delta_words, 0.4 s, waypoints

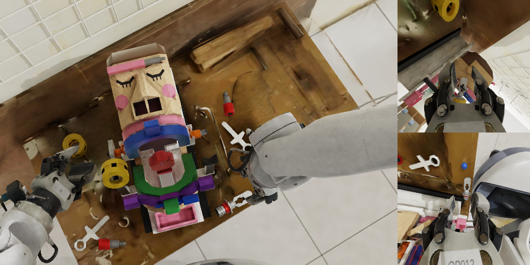R 103 1020 168, -10 99 -3, 51 3 -86, 37. L -224 975 214, 35 49 80, -45 -66 60, 34. Camera 1114, 0 97 26, 100 0 0

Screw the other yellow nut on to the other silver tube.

R down 38 near 12 cw 3 tipright 3 close 1 L left 5 down 11 away 4 tipnear 6 ccw 7 tipright 3 open 1
